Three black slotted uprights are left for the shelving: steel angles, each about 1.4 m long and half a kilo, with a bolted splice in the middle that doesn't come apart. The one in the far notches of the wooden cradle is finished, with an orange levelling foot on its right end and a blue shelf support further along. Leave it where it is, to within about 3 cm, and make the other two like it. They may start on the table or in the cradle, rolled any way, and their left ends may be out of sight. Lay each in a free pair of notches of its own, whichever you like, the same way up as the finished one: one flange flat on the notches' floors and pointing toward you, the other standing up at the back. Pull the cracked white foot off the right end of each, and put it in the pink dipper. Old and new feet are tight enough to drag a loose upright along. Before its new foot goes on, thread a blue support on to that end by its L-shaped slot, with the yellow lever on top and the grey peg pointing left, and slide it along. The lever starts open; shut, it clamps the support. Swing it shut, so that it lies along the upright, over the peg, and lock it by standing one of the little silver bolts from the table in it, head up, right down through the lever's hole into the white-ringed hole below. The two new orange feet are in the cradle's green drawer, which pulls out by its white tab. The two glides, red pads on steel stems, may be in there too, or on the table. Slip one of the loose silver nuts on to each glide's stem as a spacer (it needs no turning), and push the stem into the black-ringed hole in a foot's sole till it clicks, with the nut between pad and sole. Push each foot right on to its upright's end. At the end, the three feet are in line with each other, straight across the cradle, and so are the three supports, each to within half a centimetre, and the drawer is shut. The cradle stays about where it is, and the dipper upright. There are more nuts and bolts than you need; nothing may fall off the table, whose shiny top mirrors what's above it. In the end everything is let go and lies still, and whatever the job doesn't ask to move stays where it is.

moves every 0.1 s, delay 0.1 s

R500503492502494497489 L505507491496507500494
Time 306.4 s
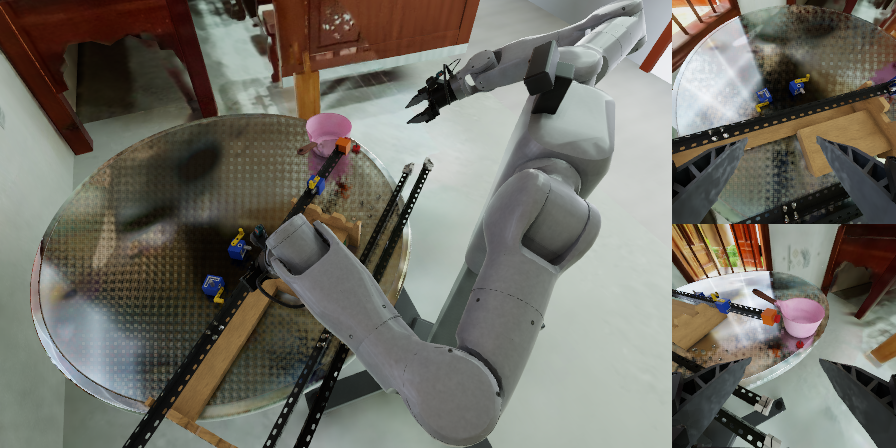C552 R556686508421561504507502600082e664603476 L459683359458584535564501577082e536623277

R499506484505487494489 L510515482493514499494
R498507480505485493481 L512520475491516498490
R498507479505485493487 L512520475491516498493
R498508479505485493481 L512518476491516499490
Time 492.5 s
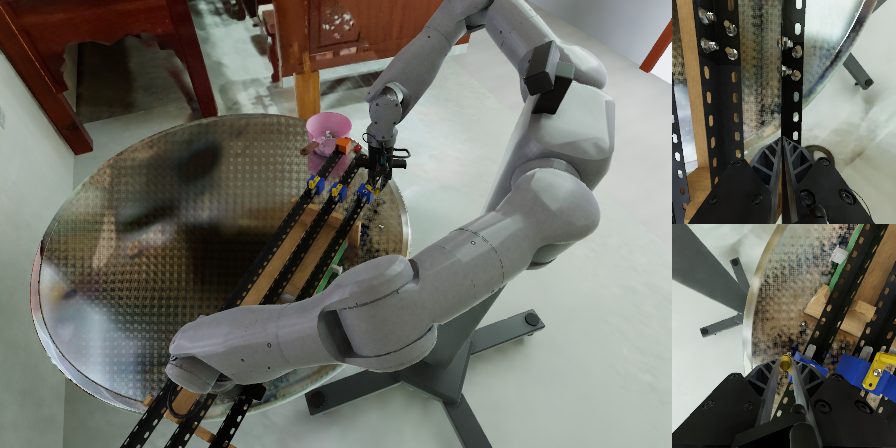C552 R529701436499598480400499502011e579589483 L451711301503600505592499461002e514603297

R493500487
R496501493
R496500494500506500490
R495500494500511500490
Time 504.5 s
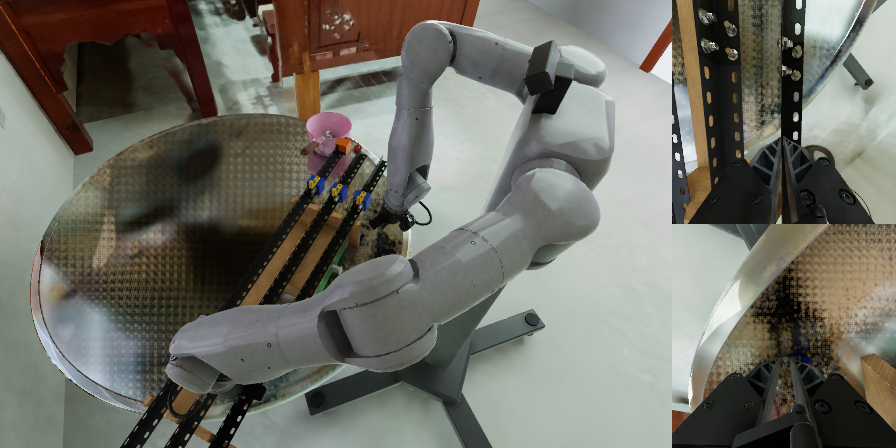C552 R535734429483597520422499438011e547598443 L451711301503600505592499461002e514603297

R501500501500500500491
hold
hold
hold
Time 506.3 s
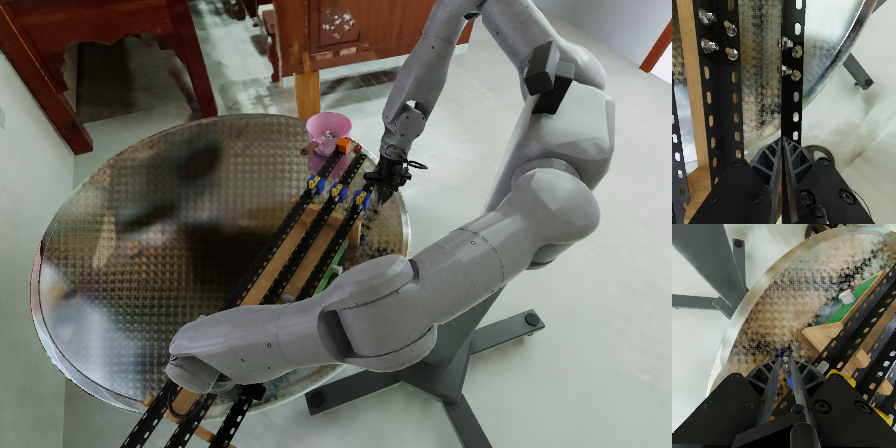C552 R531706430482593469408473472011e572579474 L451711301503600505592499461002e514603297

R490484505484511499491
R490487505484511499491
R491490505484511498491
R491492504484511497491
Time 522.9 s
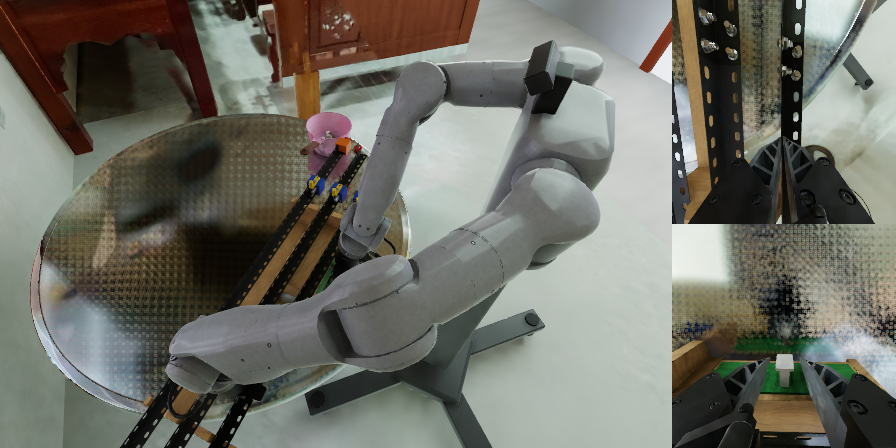C552 R501728386476597511458500409036e545616431 L451711301503600505592499461002e514603297

R500500500500500500464
R500500500500500500479
R500500500500500500483
R500500500500500500483
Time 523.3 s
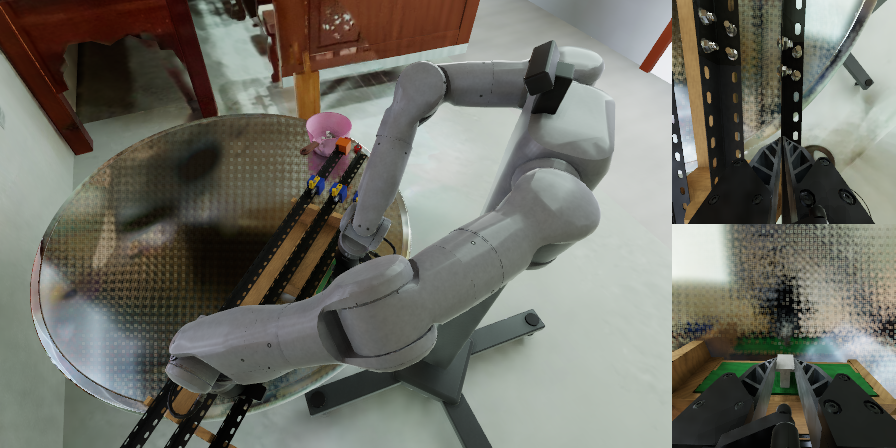C552 R501728386476597511458500409018e545616431 L451711301503600505592499461002e514603297

R500500499500500500483
R500500499
R500500500
R500500500
hold
R505500497
R510500495
R520500490
R528500486
R532500484e501508504
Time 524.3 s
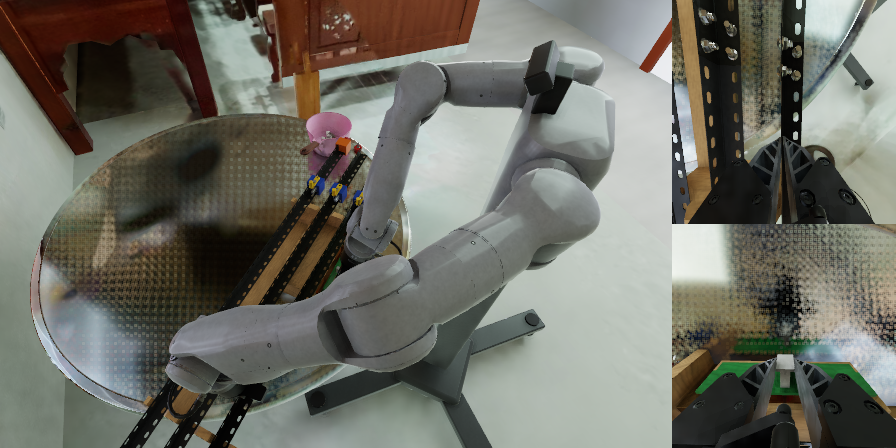C552 R506728384476596511457500410018e545616431 L451711301503600505592499461002e514603297

R532500484e502510504
R532500485
R529500486
R521500490
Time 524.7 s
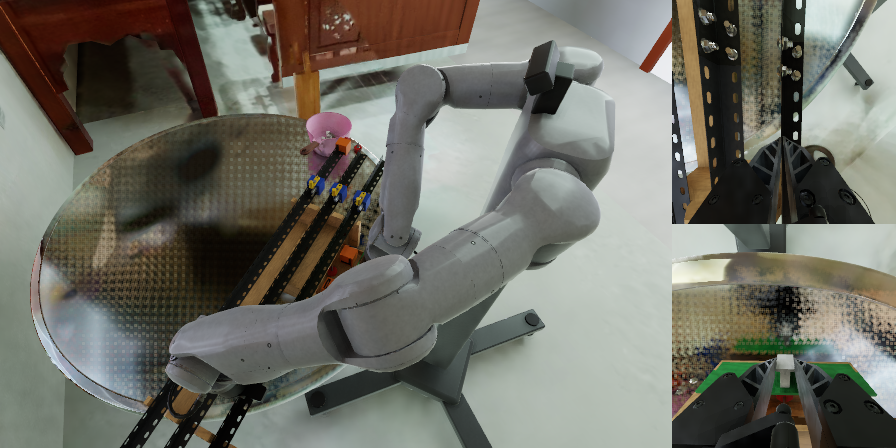C552 R518728379476596511457500410018e545619431 L451711301503600505592499461002e514603297

R517500492
R516500492e502510502
R515500492e503512503
R514500493
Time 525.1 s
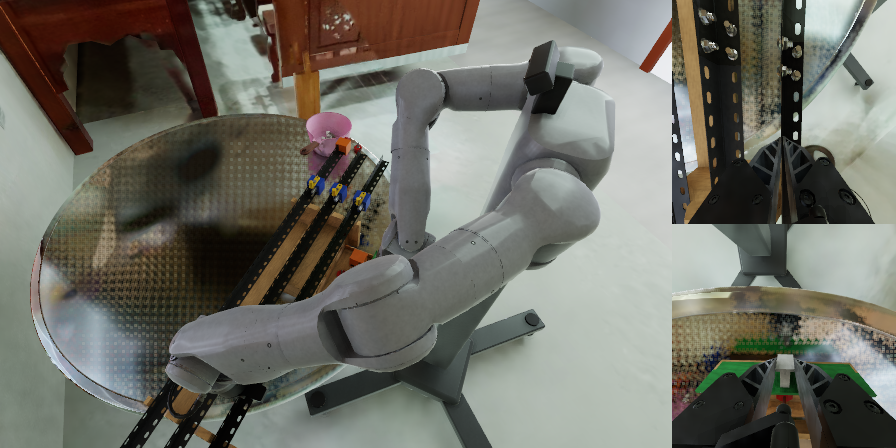C552 R524728376475596511458500409018e545620431 L451711301503600505592499461002e514603297

R511500494
R507500496
R506500497
R507500497e503510504
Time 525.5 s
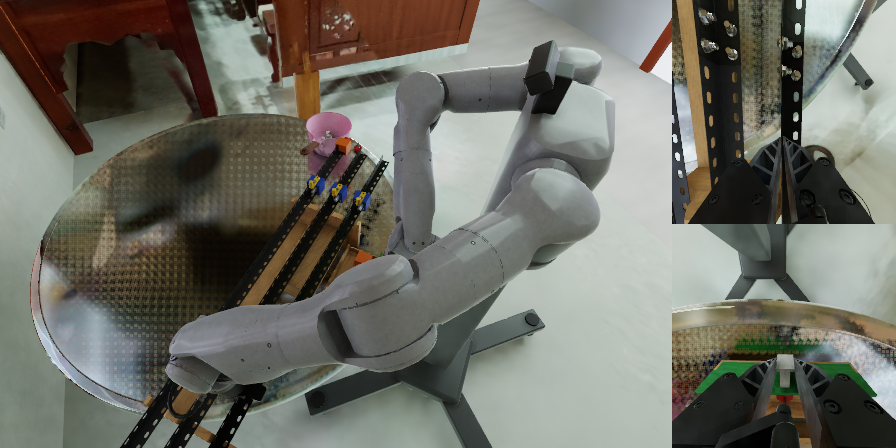C552 R527728374476596511458500409018e546622431 L451711301503600505592499461002e514603297

R507500496e503511505
R508500496
R508500496
R506500497
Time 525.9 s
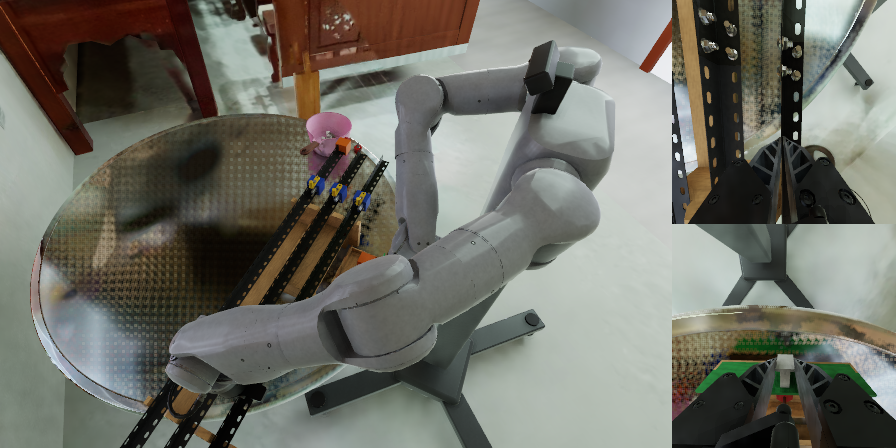C552 R529728373476596511458500409018e546625432 L451711301503600505592499461002e514603297

R504500498
R502500499e502505503
R502500499500500499519e502505503
R502500499499500499519
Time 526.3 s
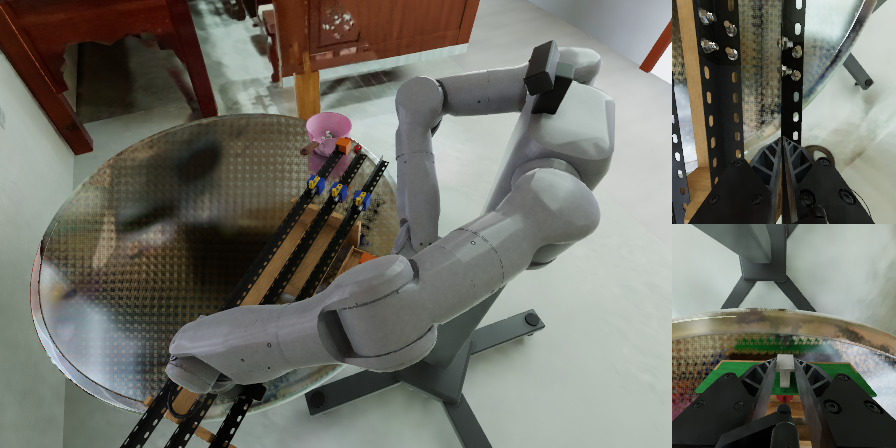C552 R530728373476596511458500409019e547626432 L451711301503600505592499461002e514603297

R501500499500500500515
hold
hold
hold
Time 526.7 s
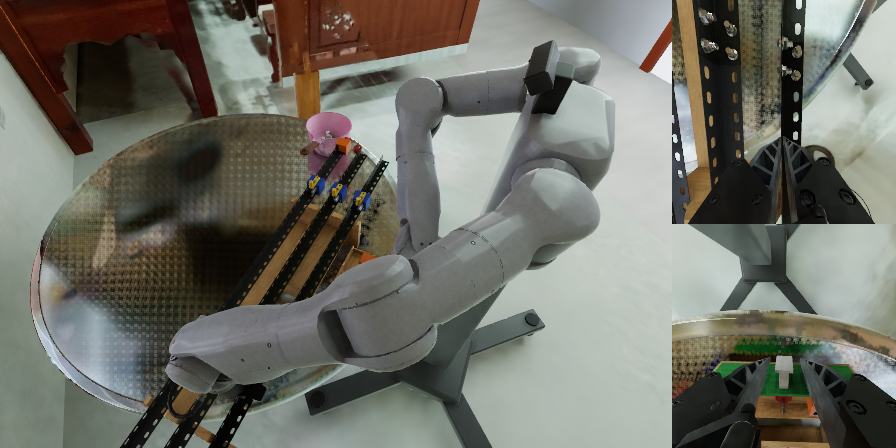C552 R530728373476597511458500409036e547626432 L451711301503600505592499461002e514603297

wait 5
R499477501499502499500
R497454502499503499500
R487444504497509498505
R482446508495514496505
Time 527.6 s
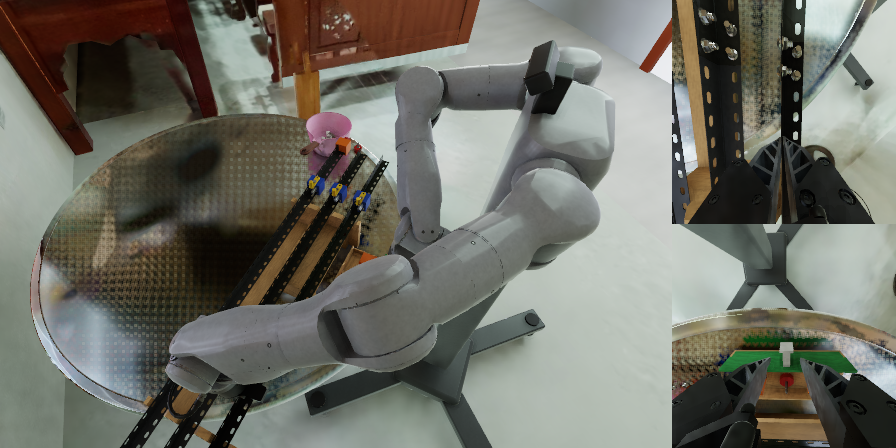C552 R530717373479597511454501411037e546620435 L451711301503600505592499461002e514603297

R478447510494517495507
R478448511494518495505
R478449510494518495507e503466516
R478449511495518495505e503461512
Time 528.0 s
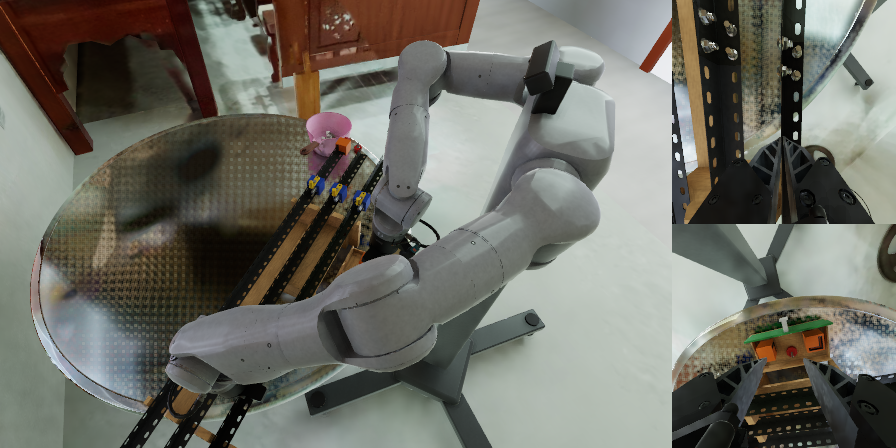C552 R524697376491599508434500424045e547612444 L451711301503600505592499461002e514603297

R478453511496518499505
R486459509496518500500
R497471506496518501500e507477512
R502478505497518503500e507477511
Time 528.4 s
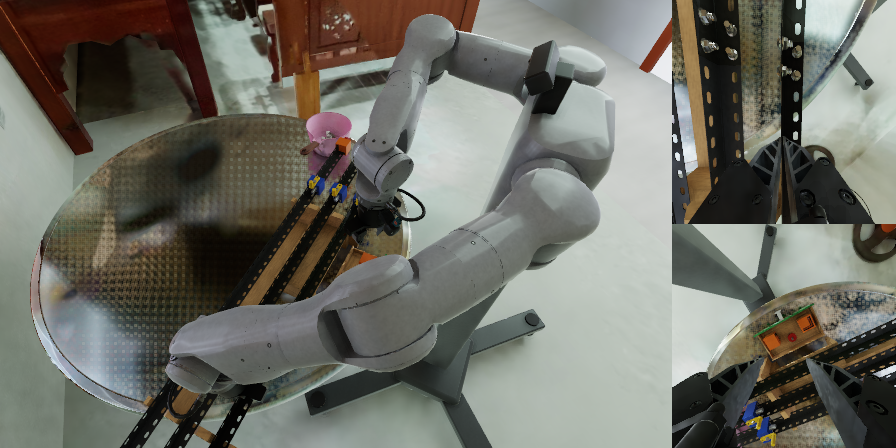C552 R519680380497600503417499445051e548601449 L451711301503600505592499461002e514603297

R504492506499517504500
R504504504497517503500
R504520501496516500500
R502531500496515498500e500523504
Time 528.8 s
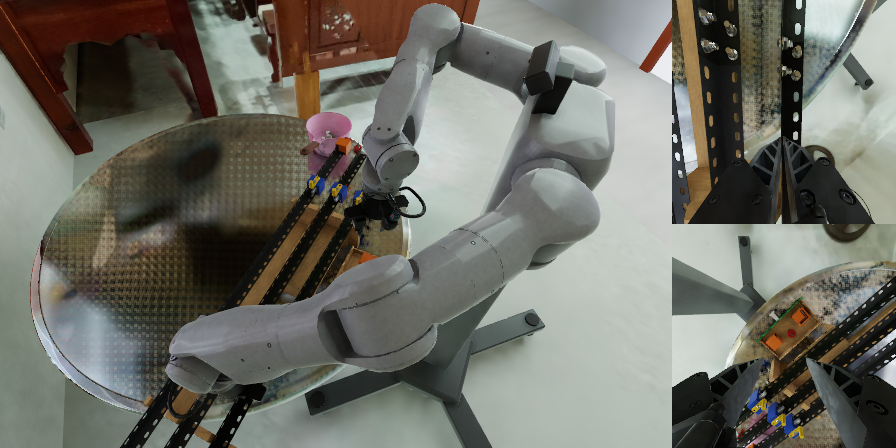C552 R520679381492600501406493468051e550599452 L451711301503600505592499461002e514603297

R502527499497510497500e499515500
R499527501498509497500
R497532500498510498500
R499536499497510497500
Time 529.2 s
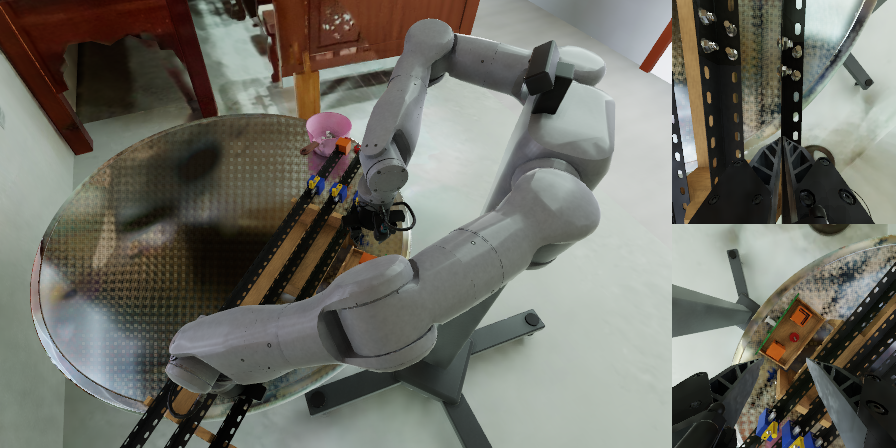C552 R519690381495600498401495484051e550607453 L451711301503600505592499461002e514603297

R501525498498507497500
R500520500498506497500e499506497
R497518500499506499500
R498517500499505499500
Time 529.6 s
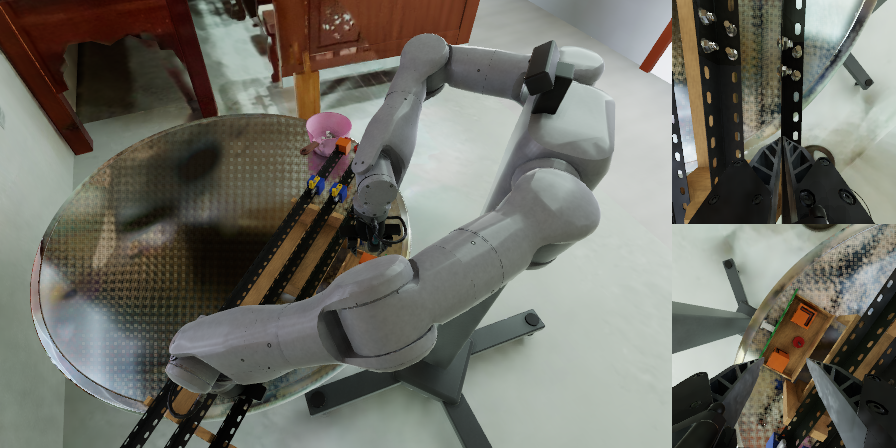C552 R519701381498600495400498495051e550614453 L451711301503600505592499461002e514603297

R500514499499504499500
R500512500499503499500
R499510500499503499500
R499508499
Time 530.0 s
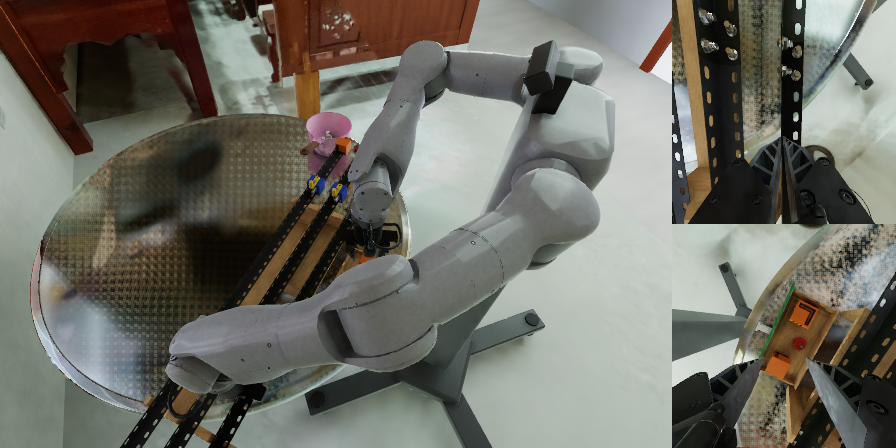C552 R518706381499600494400499501051e550617452 L451711301503600505592499461002e514603297

R500506499e498495497
R500505499499502500500e497492496
R497503501
R497504500
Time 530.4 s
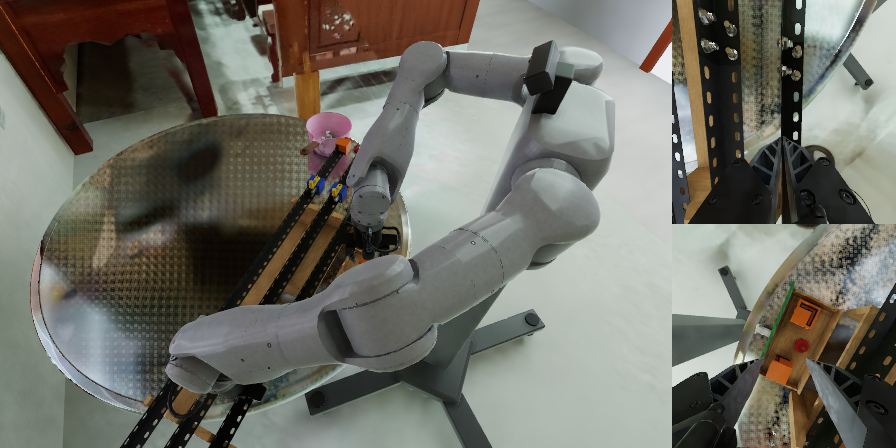C552 R519709381500600493400500503051e550617451 L451711301503600505592499461002e514603297

R498504499500501500500
R499502499
Re498494498
Re498493499
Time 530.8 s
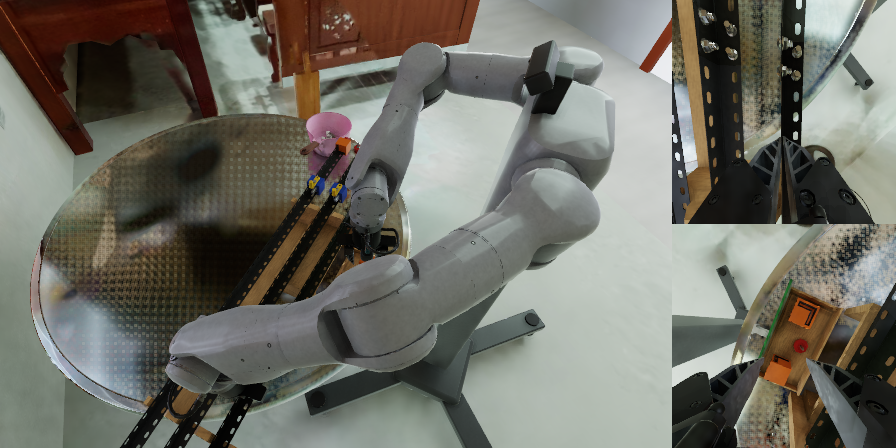C552 R518710381500600493400500505051e550617451 L451711301503600505592499461002e514603297

R498499501
hold
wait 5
R502505508503507499500
R504510515506515498500
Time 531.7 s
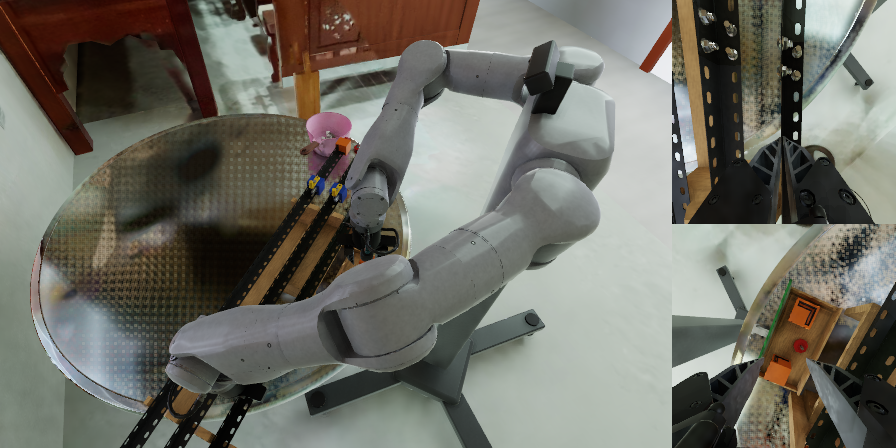C552 R518710381500600494400500507051e549615450 L451711301503600505592499461002e514603297

R505512519508517498500
R501510522510516500500
R501511521509514500500
R502512519508513499500
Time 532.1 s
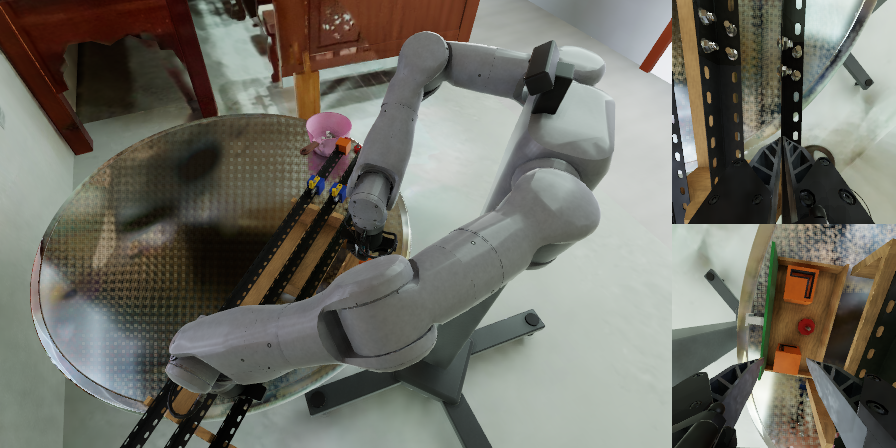C552 R521715388503600503405502531051e547609446 L451711301503600505592499461002e514603297

R501515512505509499500e496495486
R499516506503504500500e496497485
R498511503
R499509501
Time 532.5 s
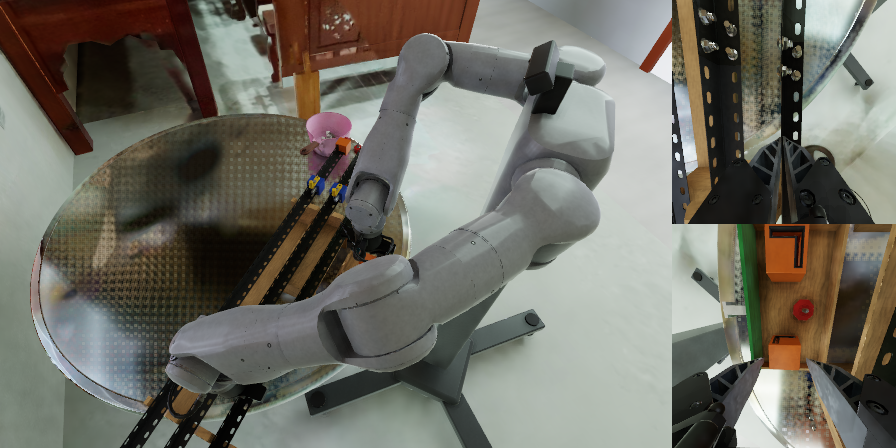C552 R522721392505600509409500542051e546607441 L451711301503600505592499461002e514603297

R500510499e497494485
R500510499e496491481
R497505501
R498504501501499501494
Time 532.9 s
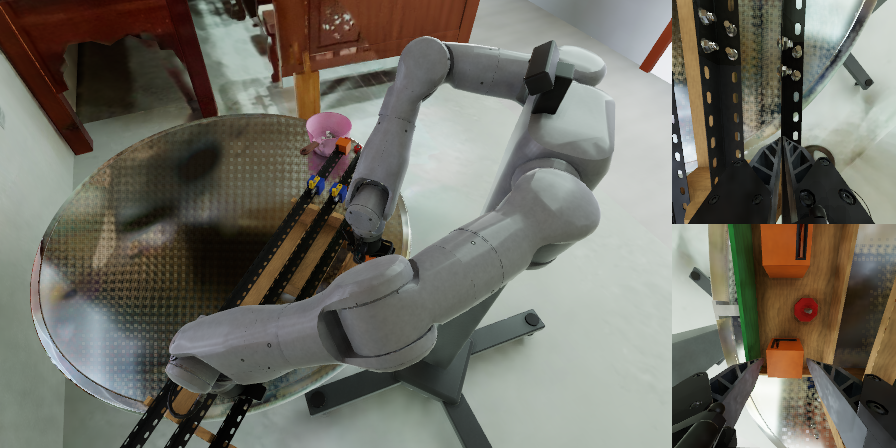C552 R522724392505600509409500542051e545606437 L451711301503600505592499461002e514603297

R499505499500500500494
R500506499e498496489
R500506499e498495487
R498504501
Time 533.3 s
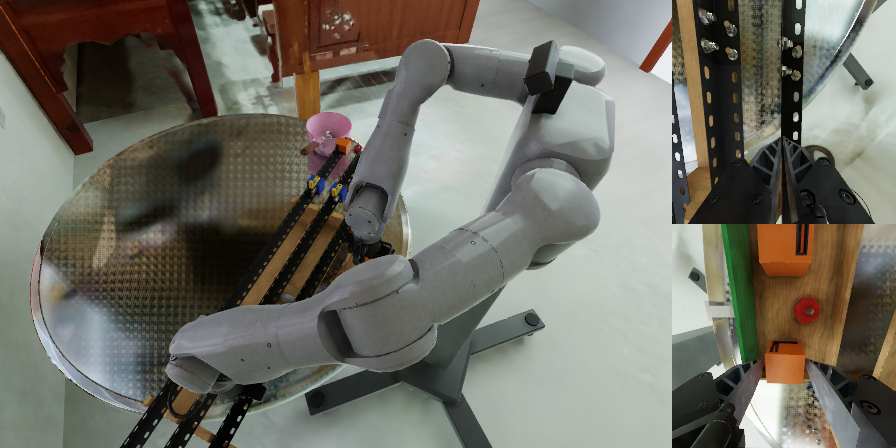C552 R522727392505600509409501542046e545606435 L451711301503600505592499461002e514603297

R498503500
R499502499
hold
R500501499500500500460
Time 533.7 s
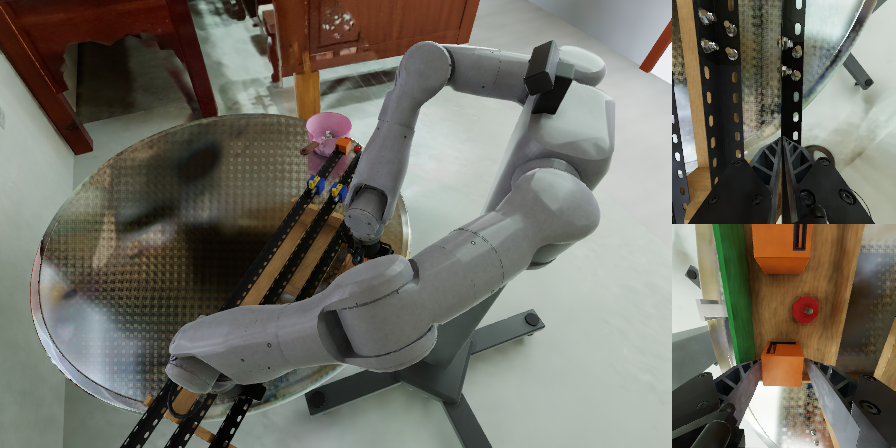C552 R521727393504599509409500542046e544605433 L451711301503600505592499461002e514603297

R500501499500500500460
R500501499500500500462
R500501499500500500461
R500500500500500500461
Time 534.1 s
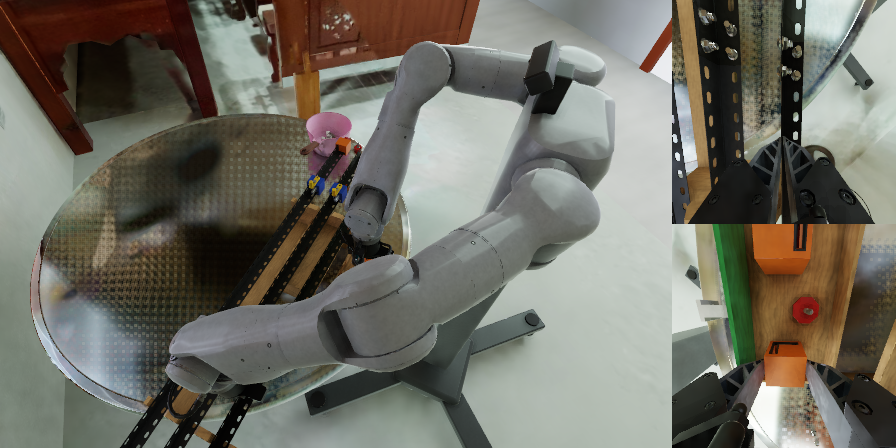C552 R521728393504599509409500542040e544605433 L451711301503600505592499461002e514603297

R500500499
R500501499
R500501499
R500501499
R501486500
R501471500
R498461503499501501490
R497460506
R496458520497508501490e513455516
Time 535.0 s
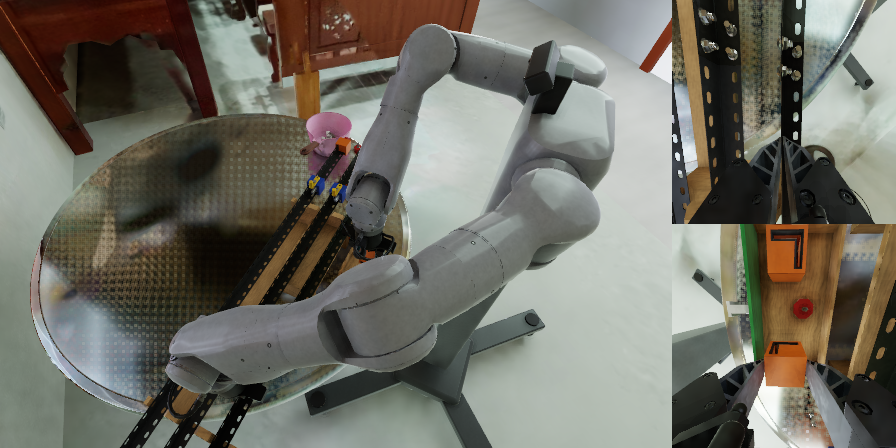C552 R522717393505600508410501543040e546596436 L451711301503600505592499461002e514603297

R496455531495513502490e520449524
R492452542496515503490
R495452540494516503490
R495453539493516503490
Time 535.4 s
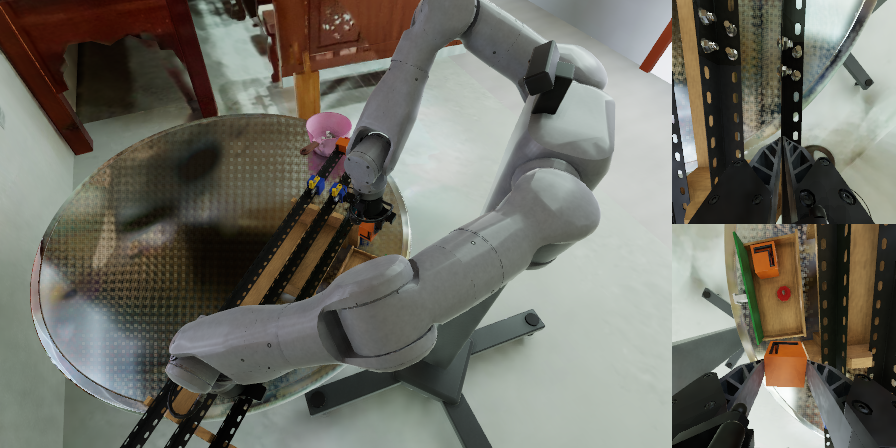C552 R521700404504600501418503558040e554580446 L451711301503600505592499461002e514603297

R496453539493516502490e538461527
R496457541494515503490e539463521
R495460543496513505490
R499472539498510506490
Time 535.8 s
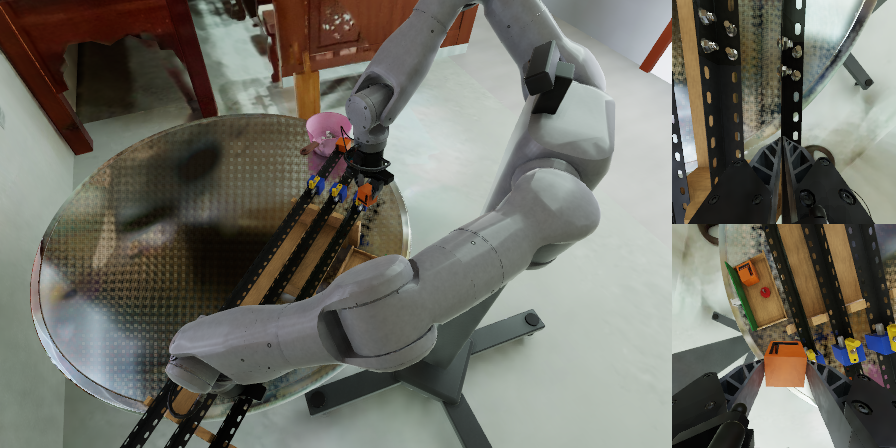C552 R520683420500600491432507573040e568566458 L451711301503600505592499461002e514603297

R501482537499507507490
R503489528499504506490
R504496529501502507490e522492511
R505501533503500508490e522494511
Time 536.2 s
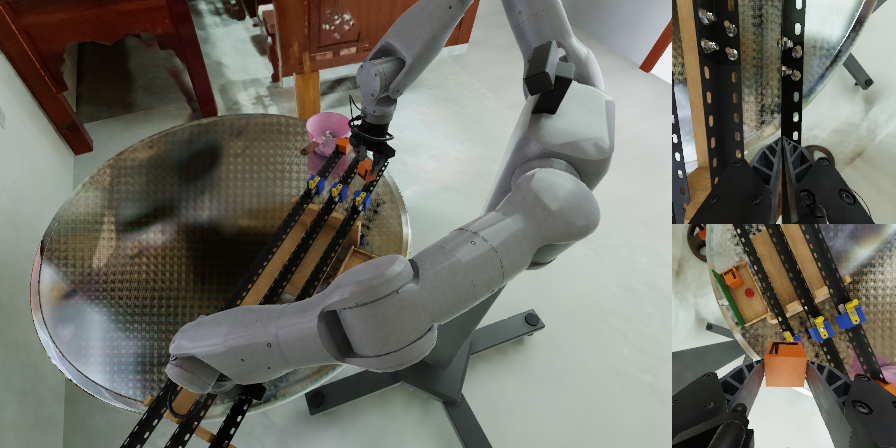C552 R520676433490599490438502578040e580562467 L451711301503600505592499461002e514603297

R507502531503500507490
R507506529503498508490
R508511531505497509490
R509514532505497509490
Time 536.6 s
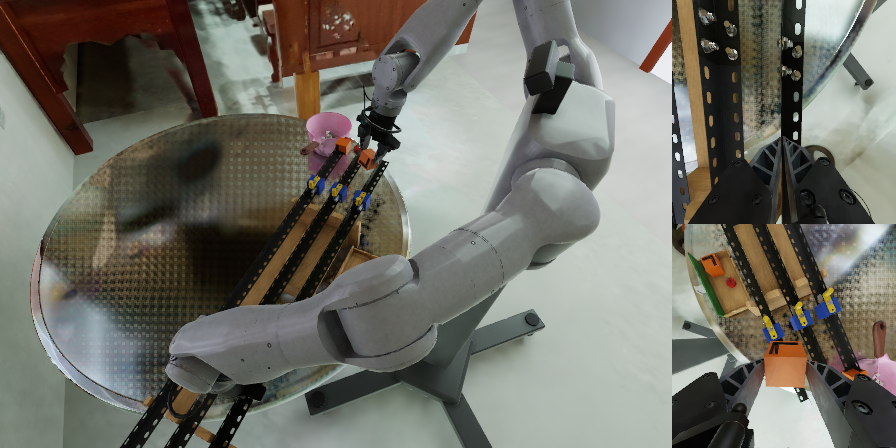C552 R522678447478597495436489576040e588561472 L451711301503600505592499461002e514603297

R507509519502498506490
R507509520502499506490
R506511527504497509490
R510515531505497509490
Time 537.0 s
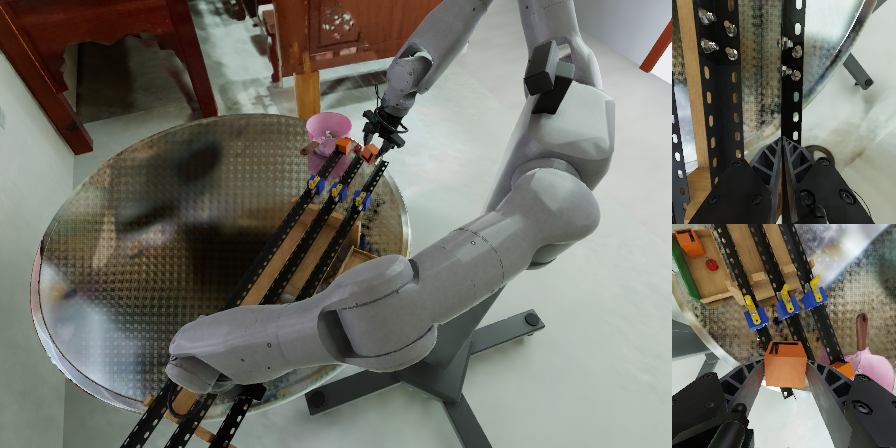C552 R524683457467594500435477572040e594564477 L451711301503600505592499461002e514603297

R507510519503498505490
R506510519502499506490
R505512527502499510490
R509514527501500508490
